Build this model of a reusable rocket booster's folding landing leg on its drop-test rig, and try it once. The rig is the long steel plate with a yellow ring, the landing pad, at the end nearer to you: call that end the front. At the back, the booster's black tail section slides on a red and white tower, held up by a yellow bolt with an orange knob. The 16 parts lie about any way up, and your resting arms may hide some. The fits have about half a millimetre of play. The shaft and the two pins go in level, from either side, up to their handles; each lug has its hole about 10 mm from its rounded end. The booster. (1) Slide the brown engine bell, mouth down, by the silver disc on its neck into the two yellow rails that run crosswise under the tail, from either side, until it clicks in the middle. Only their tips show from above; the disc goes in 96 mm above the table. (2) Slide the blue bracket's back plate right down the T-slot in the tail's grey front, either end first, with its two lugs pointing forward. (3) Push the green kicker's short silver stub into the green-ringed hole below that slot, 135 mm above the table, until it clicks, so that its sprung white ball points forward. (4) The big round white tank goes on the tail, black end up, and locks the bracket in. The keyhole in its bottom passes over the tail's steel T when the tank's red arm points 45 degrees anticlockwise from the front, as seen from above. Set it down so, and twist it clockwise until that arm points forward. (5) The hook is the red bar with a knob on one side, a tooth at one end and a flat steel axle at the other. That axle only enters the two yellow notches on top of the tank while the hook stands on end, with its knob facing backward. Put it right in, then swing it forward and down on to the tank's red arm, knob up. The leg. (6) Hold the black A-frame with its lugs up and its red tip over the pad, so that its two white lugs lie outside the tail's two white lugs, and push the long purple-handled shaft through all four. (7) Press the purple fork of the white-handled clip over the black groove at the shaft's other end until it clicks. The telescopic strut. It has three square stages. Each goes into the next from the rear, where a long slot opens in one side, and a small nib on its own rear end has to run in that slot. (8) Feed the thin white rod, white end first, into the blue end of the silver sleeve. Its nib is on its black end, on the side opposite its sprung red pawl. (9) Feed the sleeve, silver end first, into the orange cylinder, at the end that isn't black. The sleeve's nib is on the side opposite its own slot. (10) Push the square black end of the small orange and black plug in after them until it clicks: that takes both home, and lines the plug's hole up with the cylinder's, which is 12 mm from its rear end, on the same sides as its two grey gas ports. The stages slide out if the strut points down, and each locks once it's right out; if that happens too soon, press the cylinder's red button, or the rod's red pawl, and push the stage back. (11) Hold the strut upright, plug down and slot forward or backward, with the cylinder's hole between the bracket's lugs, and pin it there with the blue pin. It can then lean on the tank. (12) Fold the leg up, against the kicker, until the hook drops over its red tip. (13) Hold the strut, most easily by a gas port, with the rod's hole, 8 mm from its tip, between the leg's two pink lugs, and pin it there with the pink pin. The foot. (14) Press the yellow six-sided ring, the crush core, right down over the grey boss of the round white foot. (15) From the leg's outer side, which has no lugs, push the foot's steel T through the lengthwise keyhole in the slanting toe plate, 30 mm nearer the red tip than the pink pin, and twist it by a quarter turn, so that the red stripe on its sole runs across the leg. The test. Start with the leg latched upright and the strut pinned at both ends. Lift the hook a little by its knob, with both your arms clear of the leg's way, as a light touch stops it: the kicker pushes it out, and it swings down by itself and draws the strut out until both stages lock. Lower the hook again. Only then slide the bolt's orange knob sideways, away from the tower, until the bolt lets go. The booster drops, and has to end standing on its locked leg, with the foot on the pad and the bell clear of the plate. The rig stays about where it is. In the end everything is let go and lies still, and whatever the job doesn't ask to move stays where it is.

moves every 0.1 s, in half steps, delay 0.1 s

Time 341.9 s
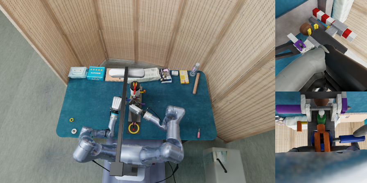C562 R493781378503541591400497504027e554721332 L477787381574545550501425566014e412758307

R497500496 L515500493507506503490
R497500496 L513498494490506502490
R495500497 L513498494480506501490
R495500497 L513496494473506499490
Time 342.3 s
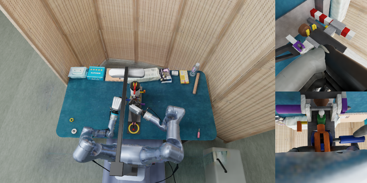C562 R493781378503541591400497504027e554721332 L477786381573549548504427568014e412757308

R497500496 L515494491473504497490e464466525
R497500496 L514494489483504497490e483478519
R497500496 L514494487495506497490
R497500496 L512496490510504496490
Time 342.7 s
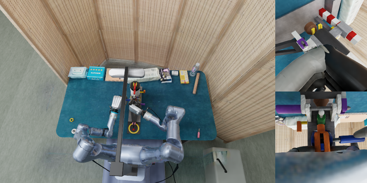C562 R493781378502541591400497504027e554721332 L477787381573554541504436577014e407754310

L514498489522504496490
L513498492516504499490
L513498494506506501490
L513498494
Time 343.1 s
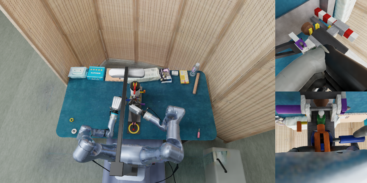C562 R493781378502541591400497504027e554721332 L478787381573550546503429571014e410756309

L513498494
L513498494
L513498494
L513498494
L513498494
L513496494
L513496494
L513498492
L513498492
L513498494
L513498494
L513498492
L507496493
L501498494
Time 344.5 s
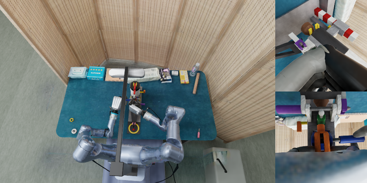C562 R493781378502541591400497504027e554721332 L478787381574550546504429570014e410756309

L497498494
L499498494
L499498494
L499498496
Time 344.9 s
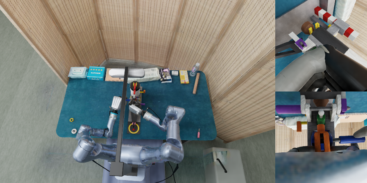C562 R493781378502541591400497504027e554721332 L477786380575549545505429570014e409755309

L499500496
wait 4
L500502498499498496490
L500504500499496494490
L504502501
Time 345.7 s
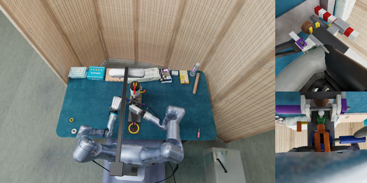C562 R493781378502541591400497504027e554721332 L477786380575548545504429570014e410756309

L508502501
L512500500
L516500499
L514500500
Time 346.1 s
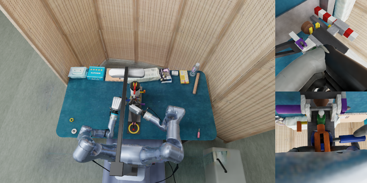C562 R493781378502541591400497504027e554721332 L478787380574548547501429570014e411757308

L514498498
L510498498
L510498498
L510498498
L510498498
L508500499
L508500499
L508498499
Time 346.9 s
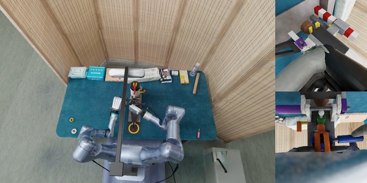C562 R493781378502541591400497504027e554721332 L478787380575548547501429570014e412757308

L508498499
L508498499
L508498499
L508500499
L508500499
L508498499
L508498499
L512498498
L516498497
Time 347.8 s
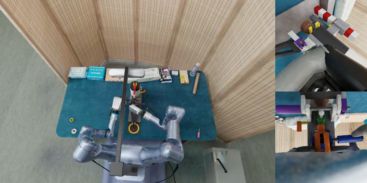C562 R493781378502541591400497504027e554721332 L478787380574548547502429570014e412757308

L520500497
L524500496
L522500496
L522500496
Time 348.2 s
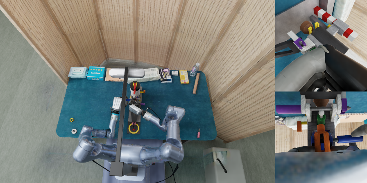C562 R493781378503541591400497504027e554721332 L479787380574548548500429570014e413757308

R497500496 L522500496500506498490
R497500496 L522500496500506498490
R497500496 L521500494
R497500496 L521500494
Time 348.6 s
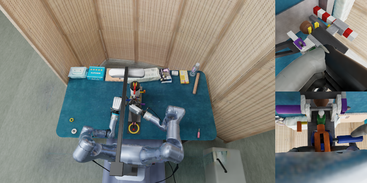C562 R493781378503541591400497504027e554721332 L479787381574547548500428570014e414758308

R497500496 L521500494
R497500496 L521500494
R497500496 L521500494
R497500496 L521500494
R497500496 L521500494
R497500496 L521500494
R497500496 L521500494
R497500496 L519500495508506501490
R497500496 L517502495518506499490
R497500496 L516502497514506500490
R497500496 L514502500507504503490
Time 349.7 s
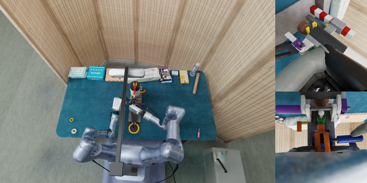C562 R493781378503541591400497504028e554721332 L479787381575542551499424565014e417759307

R497500496 L514502498490504502490
R497500496 L514500498478504502490
R497500496 L513500496471504499490
R497500496 L513498494471504499490e462466527
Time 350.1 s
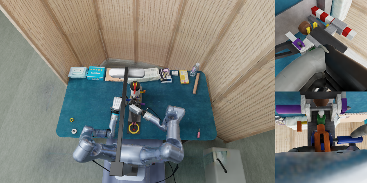C562 R493781378503541591400497504028e554721332 L479786381574549547501430571014e413757309

R497500496 L513498494481504497490e481476522
R497500496 L515498491493504497490
R497500496 L513500492510504498490
R497500496 L513502492520504499490
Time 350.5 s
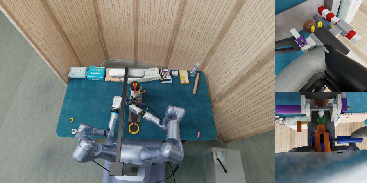C562 R493781378503541591400497504028e554721332 L479787381574551544501435576014e410754311

R497500496 L511502494514504500490
R497500496 L510502498504504501490
R497500496 L512502498
R497500496 L511500496
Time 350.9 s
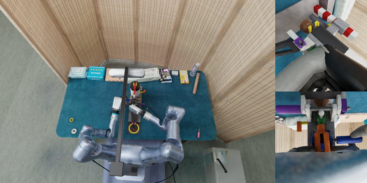C562 R493781378503541591400498504028e554721332 L479787380575547547500429571014e413757310

R497500496 L510502496
R497500496 L510502496
R497500496 L510502496
R497500496 L510502496
R497500496 L510502496
R497500496 L510502496
R497500496 L510502496
R497500496 L510502496
R497500496 L510502496
R497500496 L510502496
R497500496 L510502496
R497500496 L504502497
R497500496 L498502498
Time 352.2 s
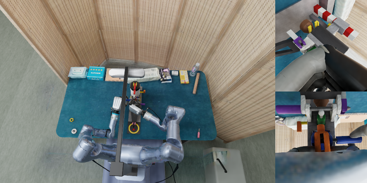C562 R493781378503541591400498504028e554721332 L479786380575547547501429571014e413757310

R497500496 L495502497
R497500496 L497502496
R498500498 L498502498
R498500498
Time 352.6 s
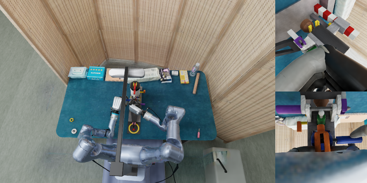C562 R493781378502541591400497504028e554721332 L479786380576547545502429571015e412756310

R497500496
R497500496
R498500498
R498500498
R497500496
R497500496
R498500498
R498500498
R497500496
R497500496
R498500498 L498498500501498504490
R498500498 L500498500502498510490
R497500496 L500496500500498510490
R497500496 L500494500500498510490
L504496499
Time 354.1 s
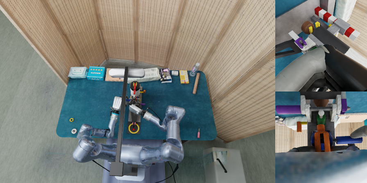C562 R493781378502541591400497504028e554721332 L479786380572552547506429570015e411755310

L508496501
L512496500
L516496499
R498500498 L514496500
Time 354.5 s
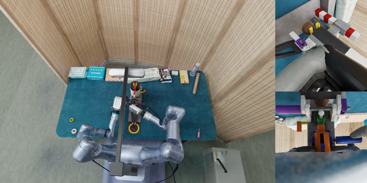C562 R493781378502541591400497504028e554721332 L480786380570553547506429571015e411755311

R498500498 L510496500
R496500499 L508496501
R496500499 L506496501
R498500498 L504496499
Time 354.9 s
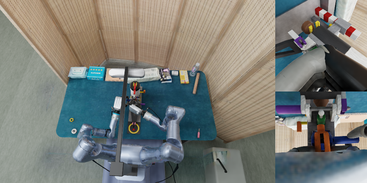C562 R493781378502541591400497504028e554721332 L481786380570553547506429571015e412755311

L502496500
R496500499
R498500498
hold
R496500499
R498500498
hold
R498500498
R498500498
R498500498 L504498499
R496500499 L504498499502500498525
R496500499 L504498499500500498525
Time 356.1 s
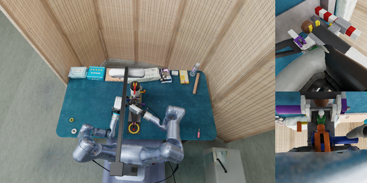C562 R493781378502541591400497504028e554721332 L481786380571553547506429570016e412755311

R498500498 L502498500500500500515
R498500498 L487510508498496502505
R498500498 L485510509
R498500498 L485510509
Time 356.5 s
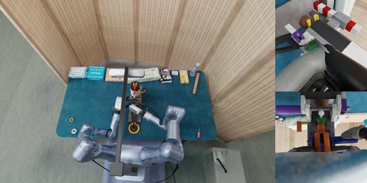C562 R493781378502541591400497504028e554721332 L483785379572551546506429570028e413756311

R498500498 L491506506
R498500498 L483498497
R497500496 L478490490
R498500498 L481488487
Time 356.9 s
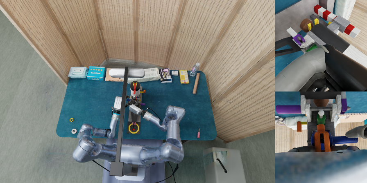C562 R493781378502541591400497504028e554721332 L481785379571552547506429570028e411755311

R498500498 L488492488
R498500498 L488494490
R498500498 L488494492
R498500498 L488494492
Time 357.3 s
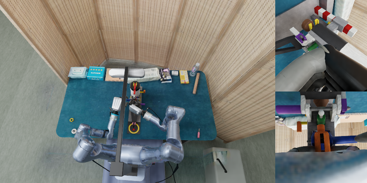C562 R493781378502541591400497504028e554721332 L478782377571552547506429570028e408753311

R498500498 L491496494
R496500499494498501490 L495498495e499494508
R496500499486498502490 Le504496510
R496498501486498500490
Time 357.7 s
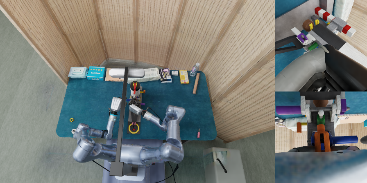C562 R493781378502544590400497504028e554720333 L476782376571552547505429570028e407753311

R496498501486500500490
R496500501486500500490
R496500501486500500490
R496498501486498500490
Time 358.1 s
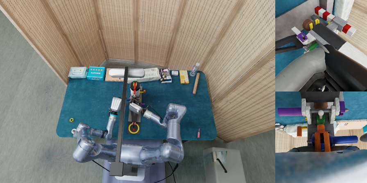C562 R493781378501553585400496504028e554714334 L476782376571552547506429570028e407752312

R496498501484498501490
R496500501492500499490
hold
hold
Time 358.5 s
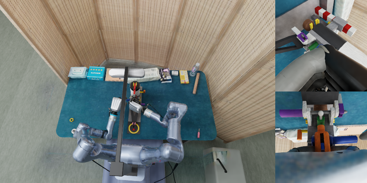C562 R493781379501560580400496504028e554710334 L477782376571552547506429570028e407752312

hold
hold
R498500500500500500524
R498500500500500500524
R498500500500500500517
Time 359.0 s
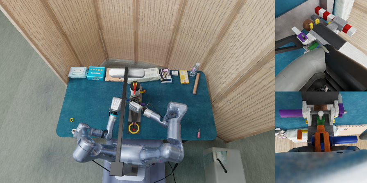C562 R492781377499560580400496502038e554710334 L477782376571552547506429570029e407752312

R510500508500504500505
R510500508
R507500507
R505500505
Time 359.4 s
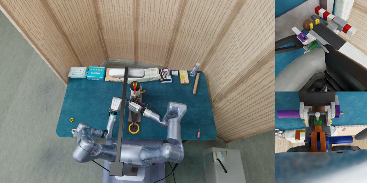C562 R492781378500560580400496503040e554710334 L477782376571552547506429570029e407752312

R504484479
R502466455
R493470463
R494486487
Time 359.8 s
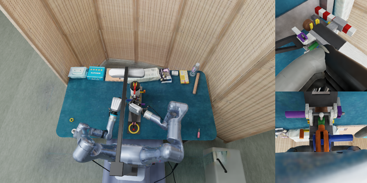C562 R493778373502560580400497505040e554708334 L477782376571552547506429570029e407752312

R496494499
R496494499
R496494499
R495494497
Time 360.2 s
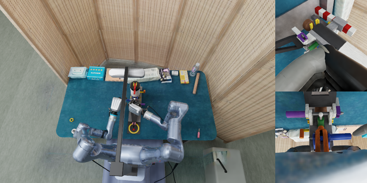C562 R493777373501560580400496504040e554707334 L477782376571552547506429570029e407752312

R495496497
R498496498
hold
hold
hold
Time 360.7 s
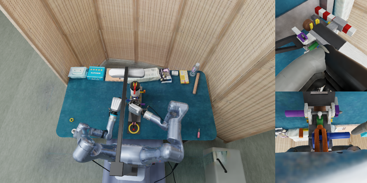C562 R493776372501560580400496504040e554707334 L477782376571552547506429570029e407752312

hold
R500500502
R499498506
R500496510
R502494512
R502494512
R500494510
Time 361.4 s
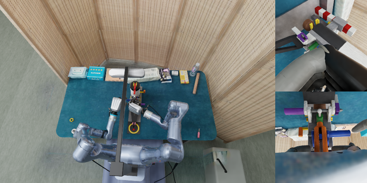C562 R493776374501560580400496504040e554706334 L477782376571552547506429570029e407752312

R499498508
R499500508
R501500508
R501500508
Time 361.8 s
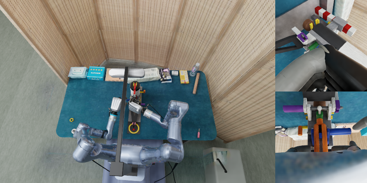C562 R493775375501560580400496504040e554705334 L477782376571552547506429570029e407752312

R501500506
hold
hold
hold
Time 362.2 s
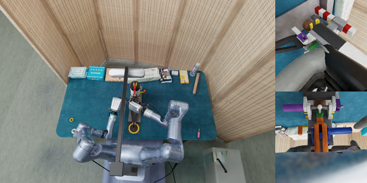C562 R493775376501560580400496504040e555705334 L477782376571552547506429570029e405752311

R502502477505494495500 L485488484
R506504454509490492500 L470476467
R514516455511486492500 L466480447
R521520468514484489500 L472488434
R522520478516486489500 L477494439
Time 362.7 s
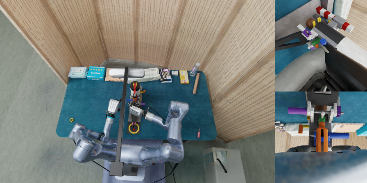C562 R495777369496552585400503494040e556708334 L471778367571552547506428570029e400750309

R523522480516484487511 L472494442
R527528479520480484511 L467492439
R522522484514484489507 L474496456
R522524484514484489512 L491500481
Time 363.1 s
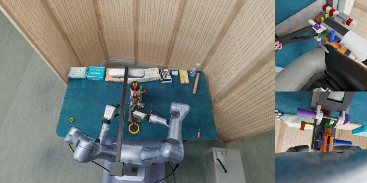C562 R499781365490542590402513483047e558712333 L465776356571552547506429570029e396750304

R524528484522480486512 L499500494
R527538481523476482515 Le494502487
R527536481524476484512 Le491502485
R525534483525476483515 L496502503
